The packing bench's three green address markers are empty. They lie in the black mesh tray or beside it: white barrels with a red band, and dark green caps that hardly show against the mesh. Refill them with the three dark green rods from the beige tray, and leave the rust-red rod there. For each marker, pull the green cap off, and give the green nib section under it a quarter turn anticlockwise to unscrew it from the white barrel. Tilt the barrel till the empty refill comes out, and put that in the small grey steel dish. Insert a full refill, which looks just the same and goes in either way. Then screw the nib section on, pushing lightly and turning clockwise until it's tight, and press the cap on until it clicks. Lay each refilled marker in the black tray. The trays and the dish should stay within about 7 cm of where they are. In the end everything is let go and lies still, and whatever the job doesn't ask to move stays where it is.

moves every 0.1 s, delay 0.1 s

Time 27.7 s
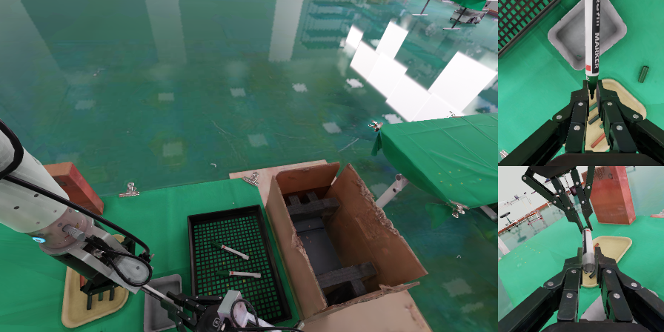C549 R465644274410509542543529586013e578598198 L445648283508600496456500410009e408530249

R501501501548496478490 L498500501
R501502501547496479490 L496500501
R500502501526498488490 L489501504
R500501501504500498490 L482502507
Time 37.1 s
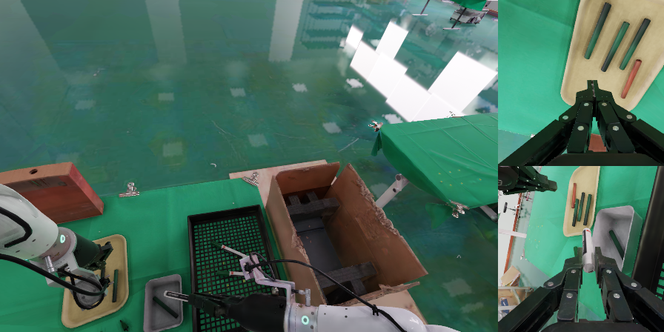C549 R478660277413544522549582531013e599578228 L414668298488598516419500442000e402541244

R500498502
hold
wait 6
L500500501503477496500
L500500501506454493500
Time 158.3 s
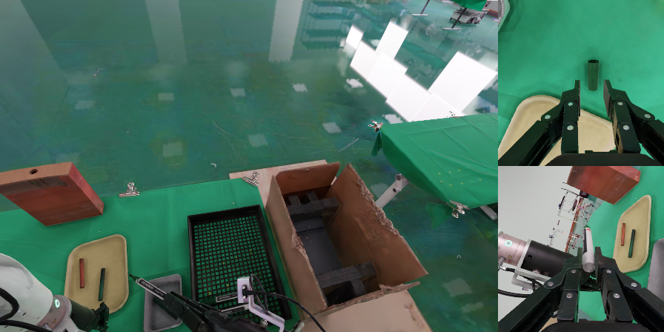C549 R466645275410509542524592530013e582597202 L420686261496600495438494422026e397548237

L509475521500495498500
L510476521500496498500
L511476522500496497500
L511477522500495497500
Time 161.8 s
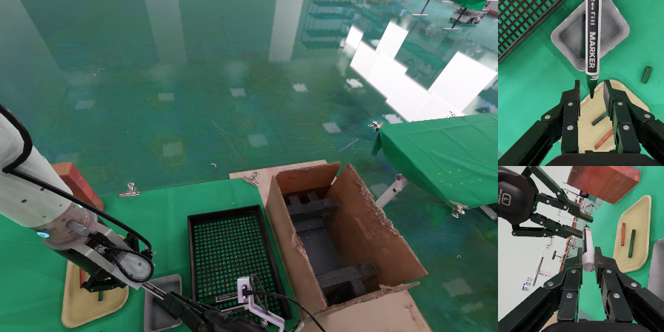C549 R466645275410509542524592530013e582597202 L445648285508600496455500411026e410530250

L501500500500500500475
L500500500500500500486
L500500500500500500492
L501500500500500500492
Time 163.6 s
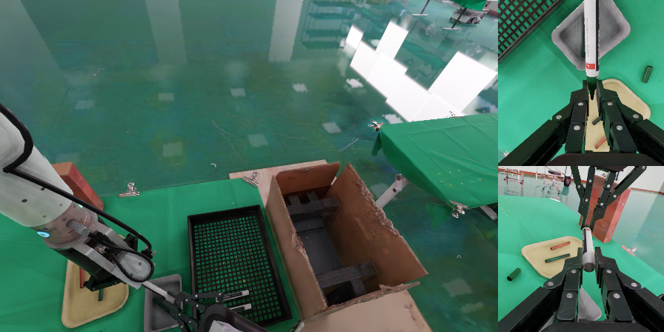C549 R466644275410509543538467586013e576599195 L445648285508600496454500411009e410530250

R500501500504500498490 L482502507
R500501500482502508490 L481515502500500501492
R500501500466503516490 L484527496501502501492
R500501500470503513490e511497510 L486527494
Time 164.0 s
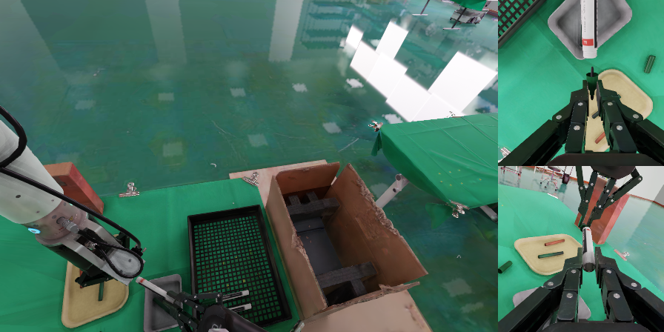C549 R466644275410509543540473588013e575599195 L439652287508600496453500412009e409532249

R501501500471503513490e512496509 L489526489501503501492
R501501499466503515490 L493528483501505502492
R501502500468503514490 L494527480500505502492
R501501500469503514490 L493526483501505501492
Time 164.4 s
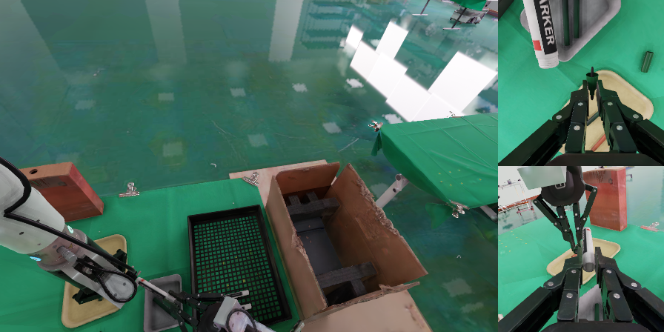C549 R466645275410509543544526586013e579598198 L434663281505600497448500414009e405538246

R501501500466503515490 L492528482502505502492
R501501500468503514490 L492527481501504502492
R501501500468503514490 L495527482501505501492
R500501500466503515490 L493529482501505502492
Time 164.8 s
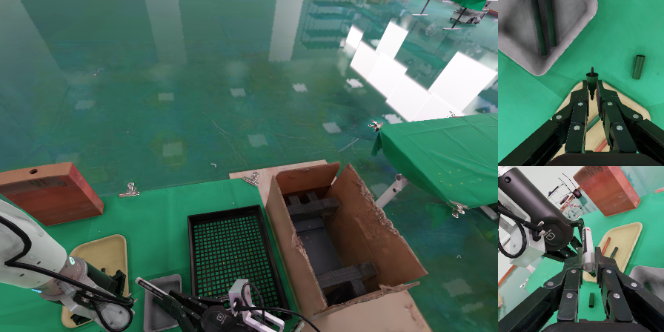C549 R466645275410509543536572559013e581597201 L431674274503600499442500418009e401544242

R501502501469503513490 L494527482501505502492
R505507497484502506490 L496529489501503501492
R509511493496501500490 L498534493
R509512492 L498532495500501500492
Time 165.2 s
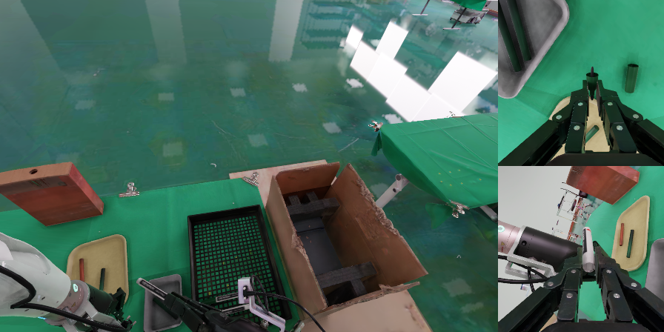C549 R467646274410510543525592531013e583596203 L429686268500600500438500421009e400550239

R511513492 L500523498
R513515491499501499490 L501517500
R513515489 L502510500
R513516489499501499490 L501506500
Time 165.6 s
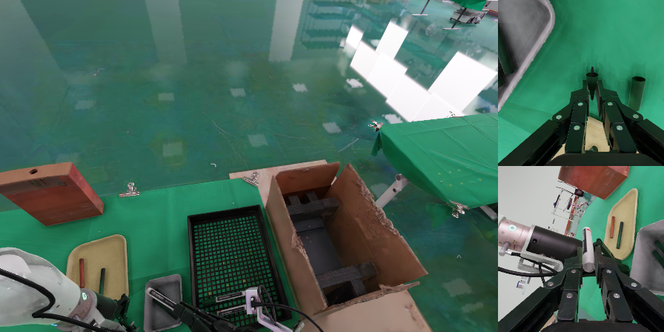C549 R472652270411512543527592530013e582597202 L429695267500600500438500422009e403556238

R513516489 L500503501500501500514
R513515489499501499490 L501501500500500500514
R507508494 L501501500500500500511
R501501498
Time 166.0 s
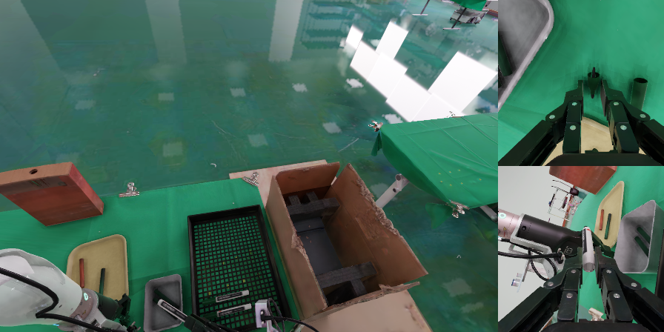C549 R477659266411515544529591528013e580597201 L429696268500600500438500422020e403557238

L501486500
L501470500
L498466502e487483497
L498482500500476500500e491496494
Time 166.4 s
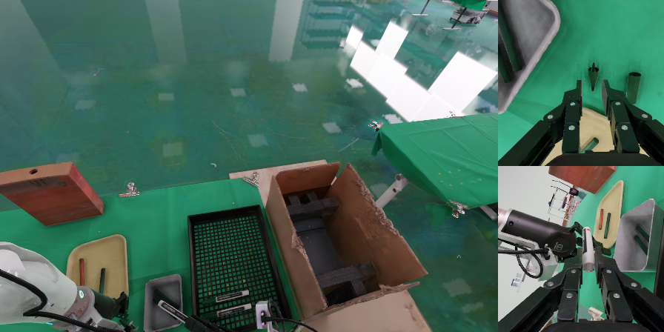C549 R478659265411515544529591528013e580597200 L429689267501600500437500422022e401553238

L498496500500452501500
L499500499500447500500
L500500499500448500500
L499500499500447500500
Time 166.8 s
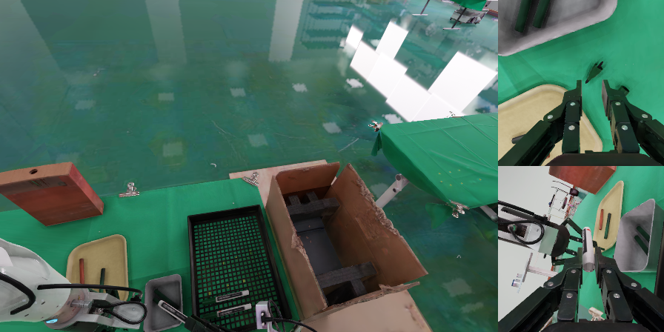C549 R477659265411514544529591528013e580597200 L429686268500600500500500400022e399553237

L500500500500447500500
L499500500500448500500
L499500499500448500500
L499500499500447500500e500513492
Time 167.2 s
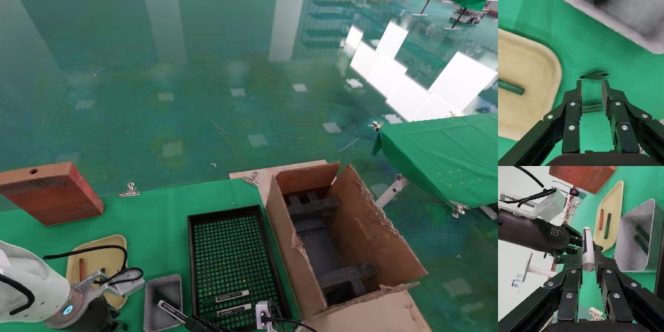C549 R478659265411514544529591528013e580597200 L429686268500600501574500433022e398556235

L499500499500447500500e501514492
L487500507500465500500
L476500516501482501500
L472500521501484501500
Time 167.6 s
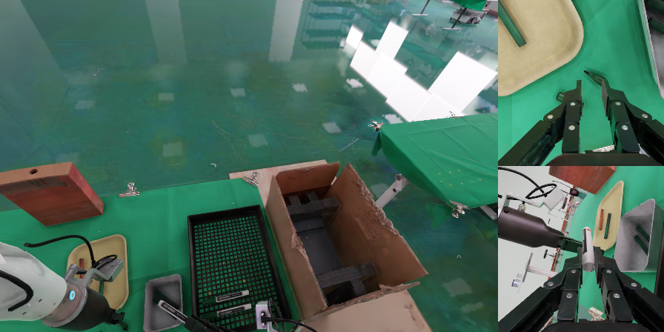C549 R478659265411514544529591528013e580597200 L426686269500600501599500489022e398559232

L475500522501484500500
L477499520502485500500
L482499517502488499500
L485500513501491499500
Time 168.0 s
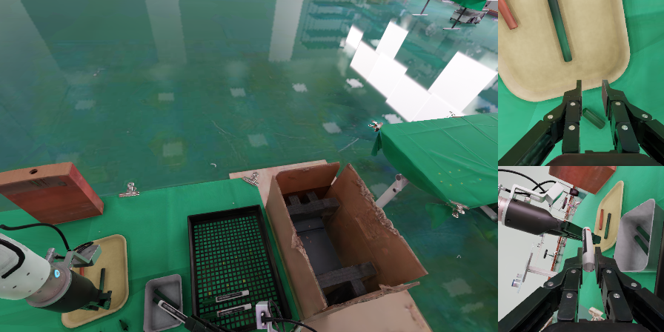C549 R478659265411514544529591528013e580597200 L416686277499600502599501511022e399559233

L491499508501495500500
L496499508501496500500
L494499509501495500500
L492499508501495500500
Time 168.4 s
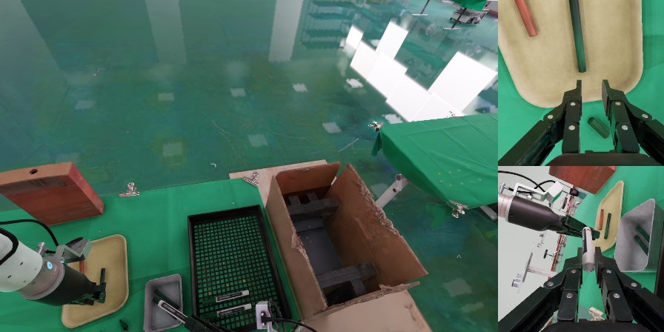C549 R478659265411514544529591528013e580597200 L411686281498600503598501519022e399558234

L495500507500496499500
L495500507500496500500
L496499507501496500500
L496499506501497500500
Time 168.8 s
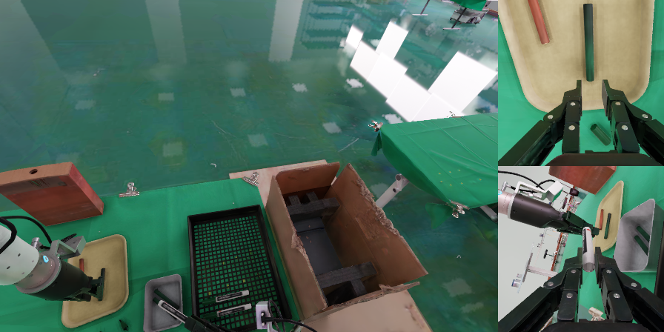C549 R478659265411514544529591528013e580597200 L409686283498600503597501525022e401558235

L495499505501497500500
L498499504
Re502499505 L500499503
Re502499505 L500499502
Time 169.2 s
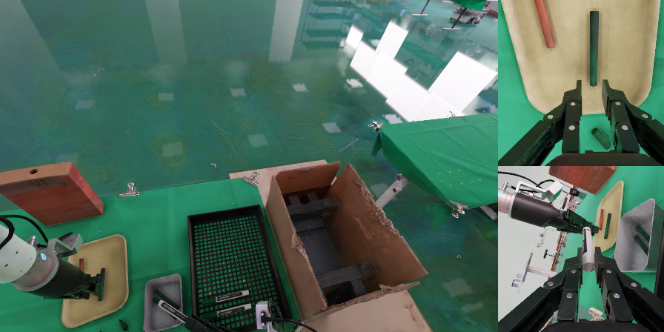C549 R477659265411514544529592528013e580597200 L407686284498600504596501528022e401558235

L501499502
L501499502
L501499502
hold
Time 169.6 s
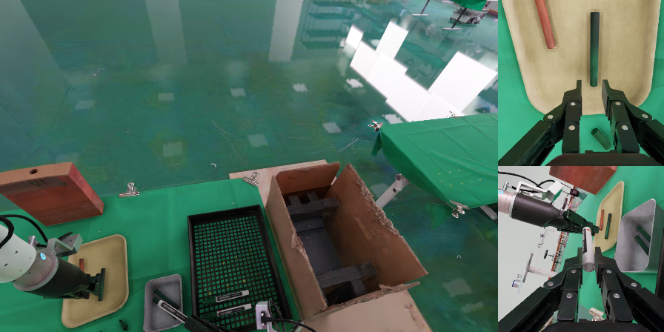C549 R477659265411514544529592528013e581597201 L407686284498600504596501528022e401558235

hold
hold
R502516501497498493490 L501512502
R504531502495496487490 L502524504
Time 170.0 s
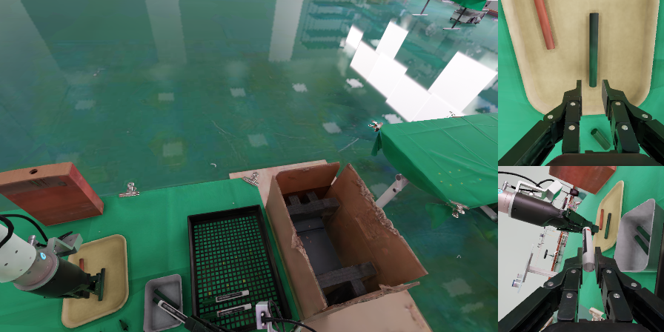C549 R477660266411516543530591527013e582597202 L407687285498600504596501528022e401559236

R506522500497497491490 L502518500
R505518501497497491490 L502511500
R502522503495495487490 L500511500
R502516508496491485490 L501510498
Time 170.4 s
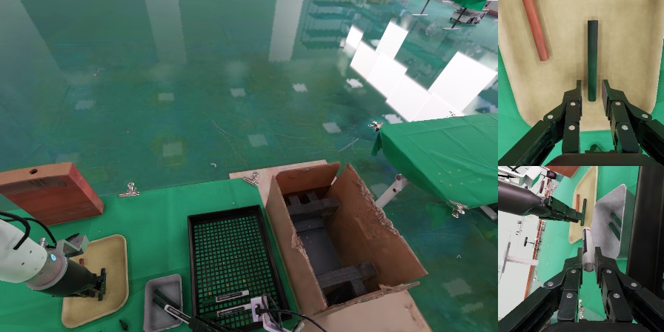C549 R479670266413532537542588523013e589592206 L407693286498600504596501528022e406562237

R501507511497489486490 L501506498
R501500514499488487490 L500503499499500500478
R501499514499488487490 L500502498499500500478
R500497515499487487490 L501501499500499499489
